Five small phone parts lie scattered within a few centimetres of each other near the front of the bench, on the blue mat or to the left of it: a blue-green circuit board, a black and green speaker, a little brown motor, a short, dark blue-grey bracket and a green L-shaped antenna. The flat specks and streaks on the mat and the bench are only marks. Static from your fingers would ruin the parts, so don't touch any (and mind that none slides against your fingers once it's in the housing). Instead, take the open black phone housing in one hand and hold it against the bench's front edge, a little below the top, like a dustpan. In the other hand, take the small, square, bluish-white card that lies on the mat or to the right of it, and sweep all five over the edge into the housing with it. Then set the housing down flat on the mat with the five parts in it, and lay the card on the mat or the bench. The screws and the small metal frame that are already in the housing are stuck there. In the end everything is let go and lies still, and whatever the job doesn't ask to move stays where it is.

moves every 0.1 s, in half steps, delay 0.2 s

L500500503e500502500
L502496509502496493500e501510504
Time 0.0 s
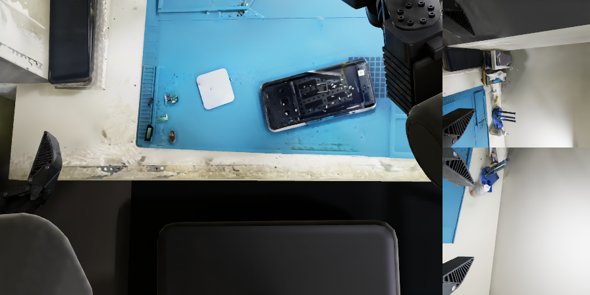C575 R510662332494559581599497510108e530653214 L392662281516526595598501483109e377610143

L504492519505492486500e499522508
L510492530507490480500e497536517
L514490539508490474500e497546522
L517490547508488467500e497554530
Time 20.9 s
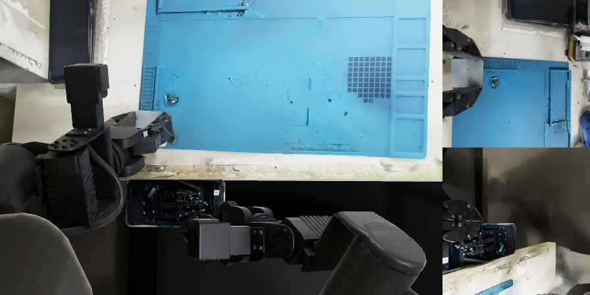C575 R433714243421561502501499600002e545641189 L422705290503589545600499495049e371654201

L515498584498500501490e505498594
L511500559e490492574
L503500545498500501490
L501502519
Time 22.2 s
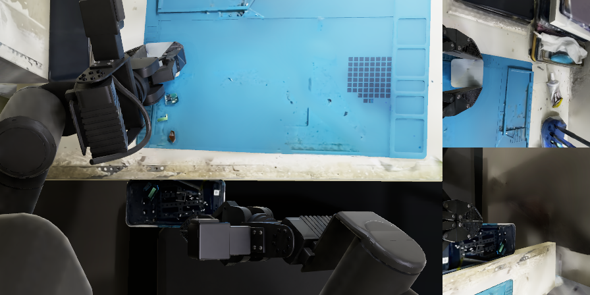C575 R433714243421561502501499600002e545641189 L426708308500583556600499502049e373656213

L499504478e479494488
L499504466e476492481
L499504458
L500504450
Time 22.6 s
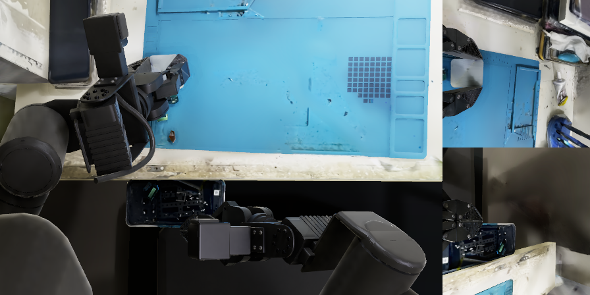C575 R433714243421561502501499600002e545641189 L426708304500583556600498502049e370655208

L498504447
L498504444
L500504443
L501504444
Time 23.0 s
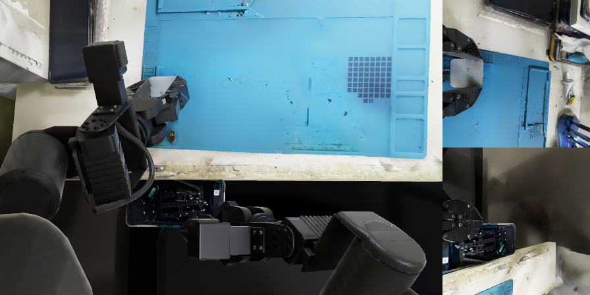C575 R433714243421561502501499600002e545641189 L425708296500583556600499502049e368654202

L502502449
L502502459
L502502466
L501504474
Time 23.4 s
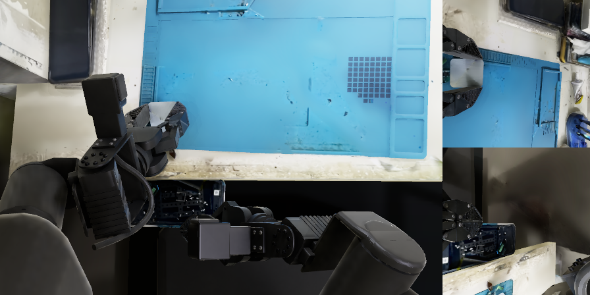C575 R433714243421561502501499600002e545641189 L425709286500583556600499502049e365652195

L502506479
L500506480
L499506478
L500506473e499492476
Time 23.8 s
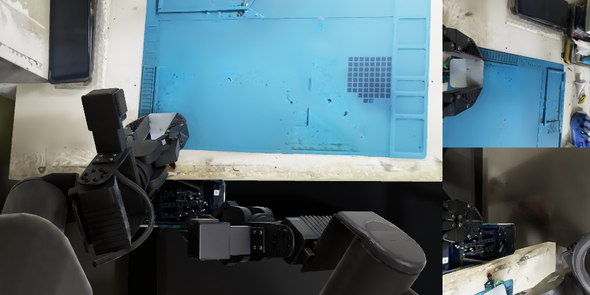C575 R433714243421561502501499600002e545641189 L425709283500583556600499503049e364650192

L502504469e499490471
L500506440
L501506417
L503506426
